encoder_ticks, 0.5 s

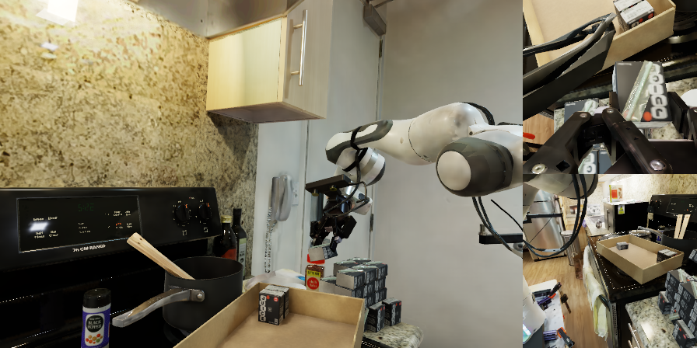R joints -31 44 -21 -60 46 69 69, 564 -304 135, 3 71 -70, 92 -30 -26, 49. Camera 330 532 325, 46 -89 0, -89 -46 5
1696,2544,1814,1360,2571,2837,2834,49

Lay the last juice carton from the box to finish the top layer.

1674,2565,1833,1397,2577,2802,2864,37
